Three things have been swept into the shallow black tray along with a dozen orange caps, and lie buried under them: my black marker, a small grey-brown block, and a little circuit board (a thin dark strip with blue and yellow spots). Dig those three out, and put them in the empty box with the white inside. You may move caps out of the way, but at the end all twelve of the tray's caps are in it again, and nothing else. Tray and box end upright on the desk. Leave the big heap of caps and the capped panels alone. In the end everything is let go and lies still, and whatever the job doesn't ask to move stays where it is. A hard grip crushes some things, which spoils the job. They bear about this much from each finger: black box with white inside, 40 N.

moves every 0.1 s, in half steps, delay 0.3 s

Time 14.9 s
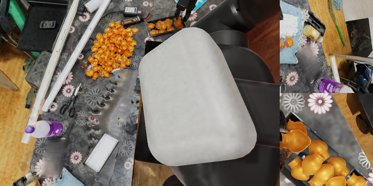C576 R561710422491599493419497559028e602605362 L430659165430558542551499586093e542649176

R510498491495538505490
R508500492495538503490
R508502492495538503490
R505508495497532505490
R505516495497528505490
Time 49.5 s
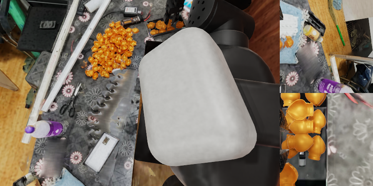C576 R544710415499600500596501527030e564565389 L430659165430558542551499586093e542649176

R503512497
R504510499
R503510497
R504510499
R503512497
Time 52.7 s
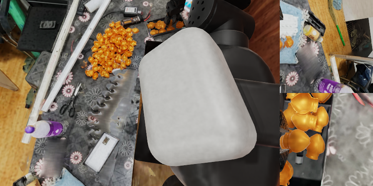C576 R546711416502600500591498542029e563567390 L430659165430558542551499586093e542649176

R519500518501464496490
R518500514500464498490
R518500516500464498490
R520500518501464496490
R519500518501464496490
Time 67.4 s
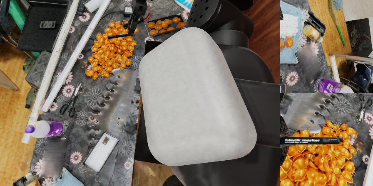C576 R482678373464583458484539591013e562562388 L430659165430558542551499586093e542649176

R429562325486486501490e413606495
R435552316488482503490e402600483
R444540308491478504490e393590471
R456530307497474503490e386576458
R463520310501470504490e381562445
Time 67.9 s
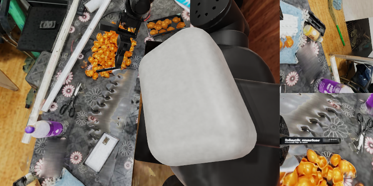C576 R464698333466576444476550583012e544590390 L430659165430558542551499586093e542649176

R474510315504468507490e381548435
R485506327508468508490e385532428
R496502341510466510490e390518421
R504500355515466513490e396504415
R508500375518468516490e406494413
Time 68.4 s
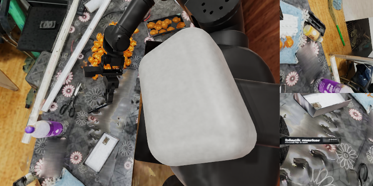C576 R454705284477574437455549574012e516607377 L430659165430558542551499586093e542649176

R512498391518468516490e417486414
R512500409519470518490e429480416
R511500424517474519490e441476419
R511502440517476519490e451474427
R506504455517480519490e460476433
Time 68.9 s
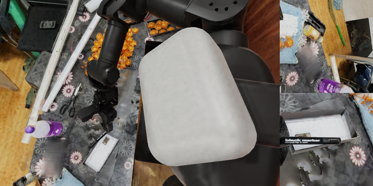C576 R456705250485581443429532563012e491608356 L430659165430558542551499586093e542649176

R505502466514484515490e471478443
R504502474511486512490e477482454
R500502484510490510490e484486467
R499502494506494507490e491492479
Re497496495
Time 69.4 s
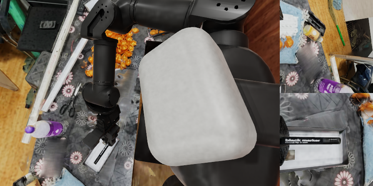C576 R458705235483585450415513552012e480603339 L430659165430558542551499586093e542649176

R499502504
hold
hold
hold
hold
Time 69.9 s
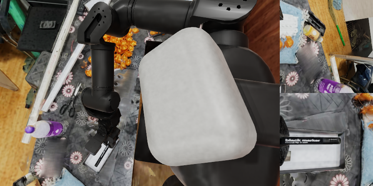C576 R458705234481586453413508549012e478601335 L430659165430558542551499586093e542649176

R498512500
R498524500
R504532501
R506524499
R504524499
R503528497e512532497
R506534499e516538496
R505522497
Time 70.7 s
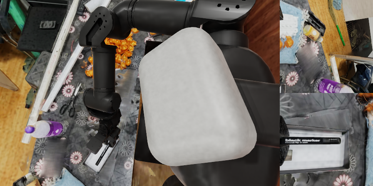C576 R458710234481586453413507549012e479604334 L430659165430558542551499586093e542649176

R502518498
R502520498
R503514497
R505510503
R507508503502500498514
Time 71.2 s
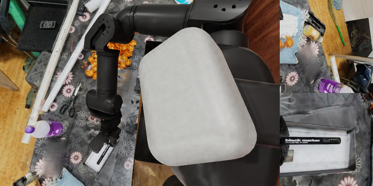C576 R458715234481586452413507549012e481609333 L430659165430558542551499586093e542649176

R507508503502500498509e506512501
R507508503502500500507e506512501
hold
hold
hold
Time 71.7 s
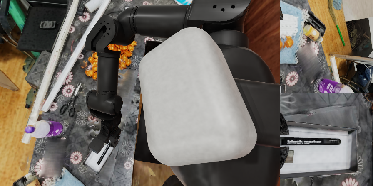C576 R458717234481586453413507548020e481610333 L430659165430558542551499586093e542649176

R502464502
R501428504
R497414531498500500512
R503420565498500502512
R505432587502500502509
R509432584
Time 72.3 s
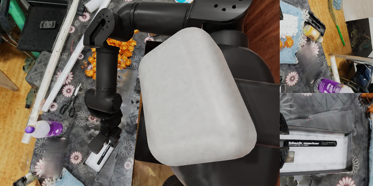C576 R460708235482586453413508549022e481606337 L430659165430558542551499586093e542649176

R509432584e539452590
R510434588e547452588
R509434586
R507434587
R509434586
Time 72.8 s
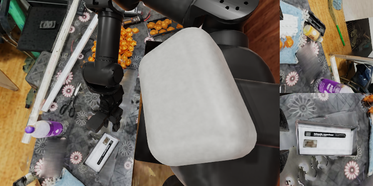C576 R463691257482587454413508549031e488593359 L430659165430558542551499586093e542649176

R508434588
R508434588
R507434587
R501460549
R493484514
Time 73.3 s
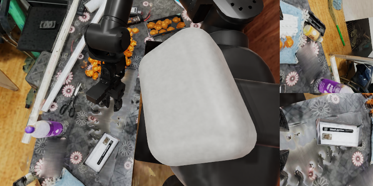C576 R466675280482587453413508548032e504581377 L430659165430558542551499586093e542649176

hold
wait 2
R493504514500502500500e509502504
R478518554502512498500e530508516
R462540613505524495500e559514525
R466564674508534490500e585518532
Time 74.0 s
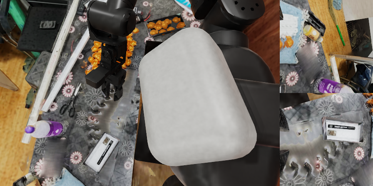C576 R467669289481586453413507549032e515577384 L430659165430558542551499586093e542649176

R490584726513544485500e610520532
R535596769516550480500e627518526
R591598791519552475500e639514515
R651594792520552469500e640508503
R608552666512530479500e580502498
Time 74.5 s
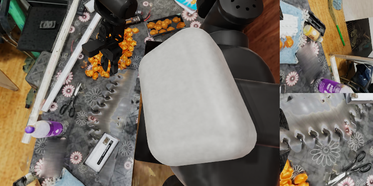C576 R461682329476591465429508570032e534580390 L430659165430558542551499586093e542649176

R632542646510530479500e576500491
R679538674511536475500e596496482
R732542689515544466500e603494476
R689522619508532472500e573494477
R617508564504520483500e542496486
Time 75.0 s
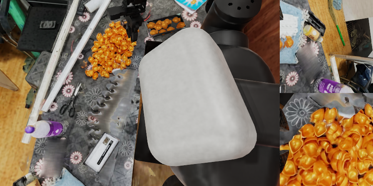C576 R492698386487598485459509591032e561582391 L430659165430558542551499586093e542649176

R548504522503508493500e517496494
R511502502
hold
hold
hold
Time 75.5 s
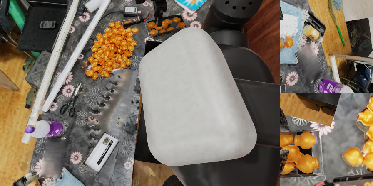C576 R525702409502600492480509598032e575581387 L430659165430558542551499586093e542649176

hold
R500512500498500500500
R500522500
R506526499496500499500
R502524498
R502522500497500497500
R502520500
R500514500498500500500
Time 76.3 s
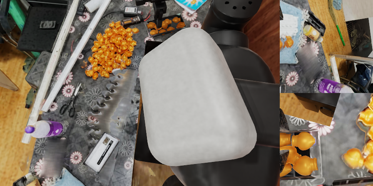C576 R525706408501599490480510597032e573581388 L430659165430558542551499586093e542649176

R502514500
R502514500
R500514498
R500512500
R500510500498500498500
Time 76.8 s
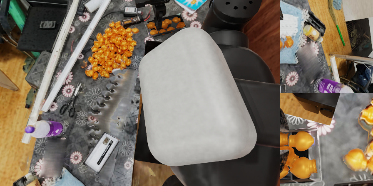C576 R525711408502599488480512597032e570582389 L430659165430558542551499586093e542649176

R500510500
R500510500
R502510500
R500510500
R500510498
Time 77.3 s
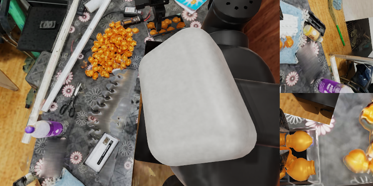C576 R525713408503599487480513597032e567583389 L430659165430558542551499586093e542649176

R500510500
R500510500
R500510500
R500508500
R502508500
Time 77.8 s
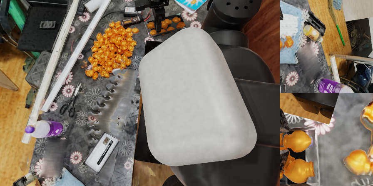C576 R525716407503599487481513597032e566584390 L430659165430558542551499586093e542649176

R500504500
hold
R500500500498498500485
R500500500498498500485
R502502502500500498488
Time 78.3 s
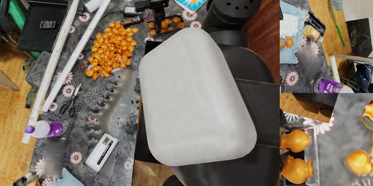C576 R525717407502599487480513597032e564584390 L430659165430558542551499586093e542649176

R502502502500500498488
R502502500500500500488
hold
hold
hold
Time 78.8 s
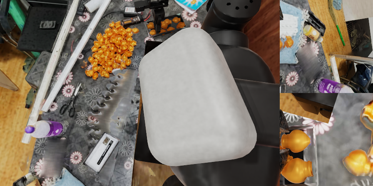C576 R525717407502599486480514597029e564584390 L430659165430558542551499586093e542649176

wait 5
R502492502
R502484502
R509482504
R515484505
R524484507
R526484506
R524486507
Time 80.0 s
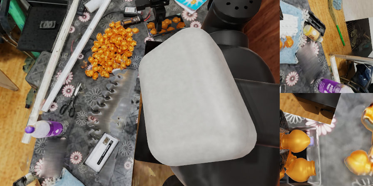C576 R526715408502599486480514597029e567583389 L430659165430558542551499586093e542649176

R526492506500498498490
R528496506
R528498506
R530500507
R530500507
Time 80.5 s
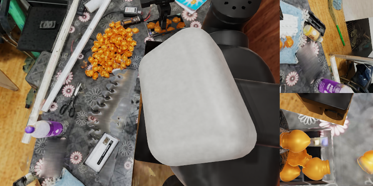C576 R532712410503599486479514597029e573582388 L430659165430558542551499586093e542649176

R535500508
R534500507
R526500504
R526502504
R530502507500498500490
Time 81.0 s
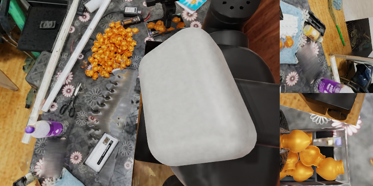C576 R539712411503599486478514597029e577581386 L430659165430558542551499586093e542649176

R537502508
R536502506
R534502507
R535502508
R535502508
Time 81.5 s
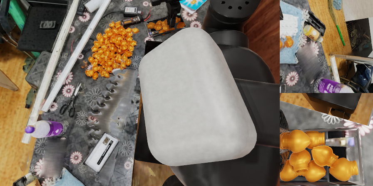C576 R545712413502599486477514596029e581580385 L430659165430558542551499586093e542649176

R526502504
R519512502
R513522501
R507518503
R500512502
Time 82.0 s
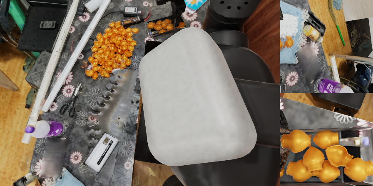C576 R552713414503599486478514597029e583580384 L430659165430558542551499586093e542649176

R498512500
R500508500
R500506500
R500504500502496500514
hold
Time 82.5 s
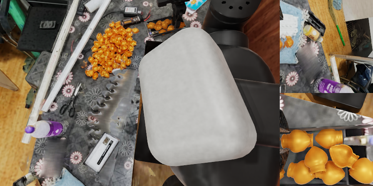C576 R553716414503599486478514597029e581581384 L430659165430558542551499586093e542649176

hold
R502500498498500498495
R502500498498500498492
R502500500500500500493
hold
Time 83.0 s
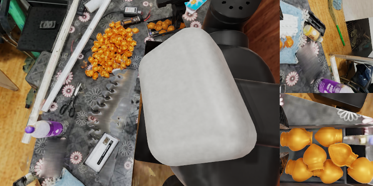C576 R553716415503599487477513596040e581581385 L430659165430558542551499586093e542649176

hold
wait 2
R501486504
R499472504
R486474501499502506500
R473482498497502515500
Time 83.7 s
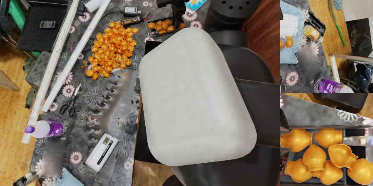C576 R553716414503599486477514596033e581581384 L430659165430558542551499586093e542649176

R472486496498500517500
R471486498498502517500
R477488497498502511500
R479488499498502511500
R470488496497500515500
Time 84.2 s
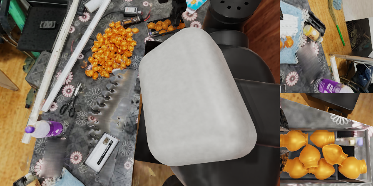C576 R549711414494599485476513596033e586579382 L430659165430558542551499586093e542649176

R470486496498502517500
R474486496498502517500
R483492496498502511500
R483492498498502509494
R479490497496500511494
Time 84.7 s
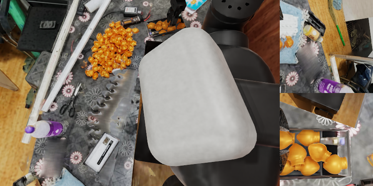C576 R543708413481597484475512596033e590579380 L430659165430558542551499586093e542649176

R481490496497502513495
R483492498498502511500
R485494497498502509500
R483492498498500509500
R487494499499500506500
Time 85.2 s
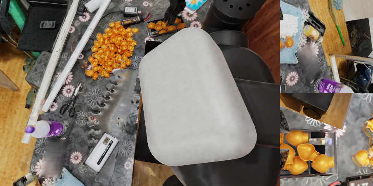C576 R538706412472594482475511596028e592580378 L430659165430558542551499586093e542649176

R489496498499502506500
R487496499498502509500
R489496498497502507500
R492496500499500504500
R489494498499500506500
